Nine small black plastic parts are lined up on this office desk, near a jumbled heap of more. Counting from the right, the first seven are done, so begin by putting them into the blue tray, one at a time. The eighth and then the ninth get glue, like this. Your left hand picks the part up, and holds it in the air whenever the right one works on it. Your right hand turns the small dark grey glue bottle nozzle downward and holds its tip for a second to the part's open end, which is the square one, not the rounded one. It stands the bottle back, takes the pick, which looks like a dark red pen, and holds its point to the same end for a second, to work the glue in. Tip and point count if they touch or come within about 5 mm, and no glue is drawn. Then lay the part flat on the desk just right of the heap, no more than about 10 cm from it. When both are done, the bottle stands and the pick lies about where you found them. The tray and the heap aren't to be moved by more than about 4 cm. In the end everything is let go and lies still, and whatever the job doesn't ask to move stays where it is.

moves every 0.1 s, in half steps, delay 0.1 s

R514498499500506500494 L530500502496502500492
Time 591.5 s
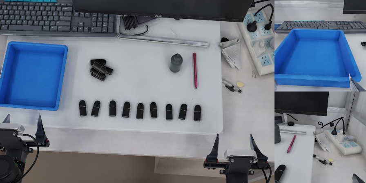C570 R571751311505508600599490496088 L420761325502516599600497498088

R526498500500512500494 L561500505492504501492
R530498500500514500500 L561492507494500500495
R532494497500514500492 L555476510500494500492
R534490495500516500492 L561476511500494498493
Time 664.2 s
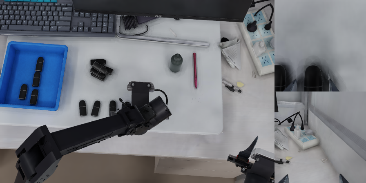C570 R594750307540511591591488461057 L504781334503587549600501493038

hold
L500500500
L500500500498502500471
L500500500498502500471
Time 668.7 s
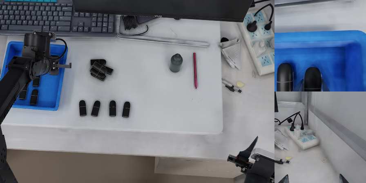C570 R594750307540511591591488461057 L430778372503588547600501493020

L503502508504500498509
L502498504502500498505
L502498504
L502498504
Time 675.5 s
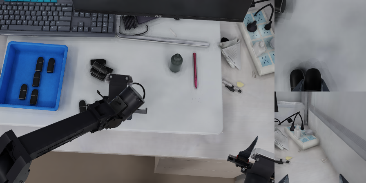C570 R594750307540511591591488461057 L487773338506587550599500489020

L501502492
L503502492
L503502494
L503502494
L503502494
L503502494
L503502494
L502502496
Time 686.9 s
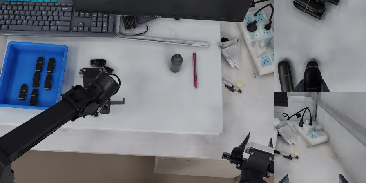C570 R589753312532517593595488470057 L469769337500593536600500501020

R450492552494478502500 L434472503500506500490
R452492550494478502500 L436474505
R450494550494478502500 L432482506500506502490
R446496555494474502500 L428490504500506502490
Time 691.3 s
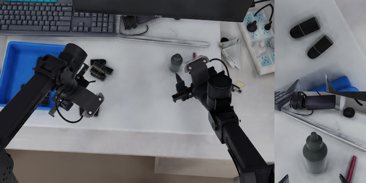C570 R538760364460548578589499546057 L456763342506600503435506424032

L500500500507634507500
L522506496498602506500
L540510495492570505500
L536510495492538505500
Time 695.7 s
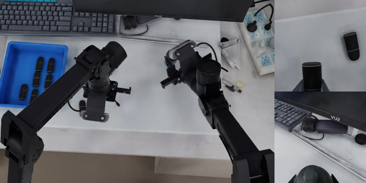C570 R527753373452539578585499553038 L478765342498600492401499514020

hold
hold
hold
hold
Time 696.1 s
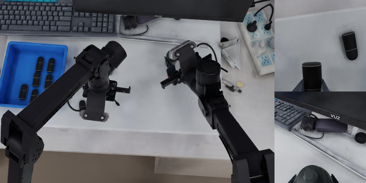C570 R527753373452540578585499553038 L478765342497600492401498513020

hold
R490486495508494503490 L506494503497488486490
R477474490515488507490 L513488509496480472490
R465462489521482508490 L519484510495474462490
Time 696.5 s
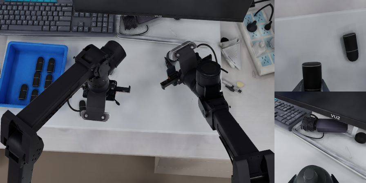C570 R527753373451538578584498554038 L478765342501600491400501509020

R463456487523480510490 L523480512495472460490
R465458487525482508490 L521486506488436475490
R465460487525482508490 L514492503479398492490
R463458487525482508490 L508496499472376502490
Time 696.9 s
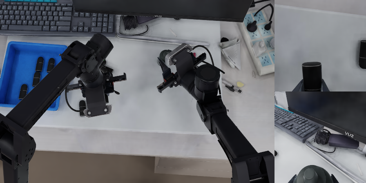C570 R521747370441526576578496562038 L480763344520597489404517479020

R465458487523482508490 L506496498470370504490
R467460487523482508490 L512490503477406488490
R467464487523482508490 L521484506486442473490
R465466487523482508490 L525478512493464460490
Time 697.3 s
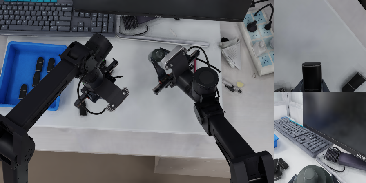C570 R514739367432512572572491569038 L479763344526596489437509422020

R465468487521482508490 L527478514495468458490
R465468487521482508490 L527478514494470456490
R467466487523482508490 L529476516496472456490
R467462487523482508490 L529474516496472456490
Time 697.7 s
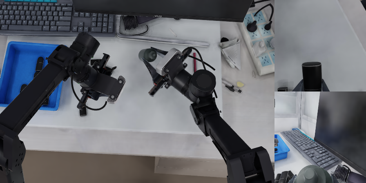C570 R508733364424500565564484575038 L481761346548587493458516411020

R467460487523482508490 L530472518496472456490
R467462487521484508490 L528470518496472456490
R467466487521484508490 L528470518496474456490
R467466487521482508490 L528468518496474456490
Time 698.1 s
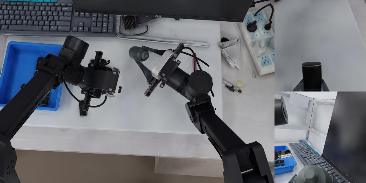C570 R502727361418488556557477579038 L485759348567574501480520404020

R467466487521482508490 L528468518498472456490
R479478492551498486490 L526466518498472456490
R492490497583514463490 L526464520498472456490
R500498502604524447490 L524462520498474456490
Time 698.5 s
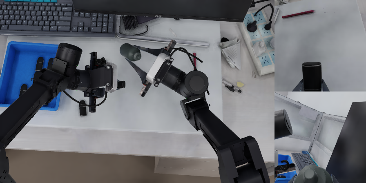C570 R497722359414479547551457575038 L489757349581557513503518402020

R500502502610528443490 L524462520498474456490
R500502504610528443490 L524460518500474456490
R500502504610528443490 L523460516500474456490
R500502504610528443490 L522460518501472458490
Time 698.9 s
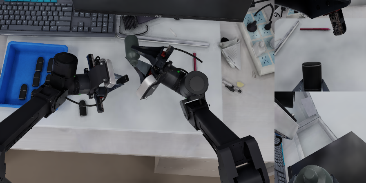C570 R496722358414479546534409522038 L492754351589538526524511404020

R500504504610528443490 L518460521501470458490
R500504504610528443490 L514460519503476464490
R500504502610528443490 L511466517504480470490
R500502502612528443490 L507476511505488482490
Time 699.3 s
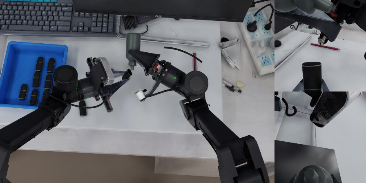C570 R496723358413479545499411455038 L495750354589520540541502409020

R500502504612530443490 L502482506503494490490
R495506506577520460490 L500486504506498496490
R491508509544512478490 L500490502506500498490
R487508511523506488490 L500490502506500498490
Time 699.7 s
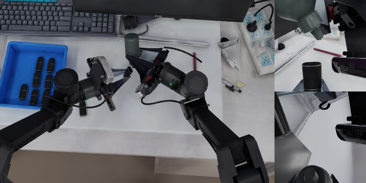C570 R496724359413479544469453418039 L496749355589516544544499410020

R487506513517506493490 L500488502506500498490
R489504513515506493490 L500488502506500498490
R493504511508506495490 L500490502506500498490
R499502508 L500490502506500498490
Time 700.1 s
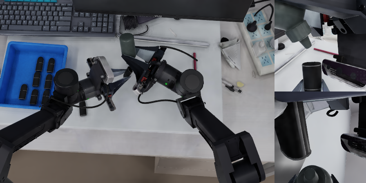C570 R493725360413479544465463414039 L496749355589516544544499410020

R501502508 L500488502506500498490
R502502506 L500488502506500498490
R502502506 L500490502506500498490
R502500506 L500490502506500498490
R500502506 L500488502506500498490
R500502506 L500488502506500498490
R502502506 L500490502506500498490
R502500506 L500490502506500498490
R500500506 L500488502506500498490
R500502506 L500488502506500498490
R502502506 L500490502506500498490
R502510504 L500490502506500498490
R502516502 L500488502506500498490
R502520502 L500488502506500498490
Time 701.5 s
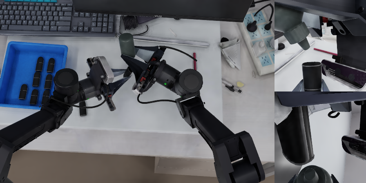C570 R493726360413479544465464414039 L496749355589516544544499410020

R500520502 L500490502506500498490
R502518502 L500490502506500498490
R502516500 L500488502506500498490
R502514502 L500490502506500498490
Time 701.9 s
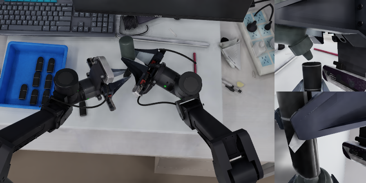C570 R493729360413480544465463414039 L496749355589516544544499410020

R500512502 L500490502506500498490
R500510504 L500488502506500498490
R500506504 L500488502506500498490
R500506504 L500488502506500498490
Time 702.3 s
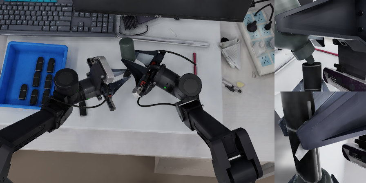C570 R493730359413479545465464414039 L496749355589516544544499410020

R500508504 L500490502506500498490
R500508504 L500490502506500498490
R500508504 L500490502506500498490
R500508504 L500490502506500498490
R500508504 L500490502506500498490
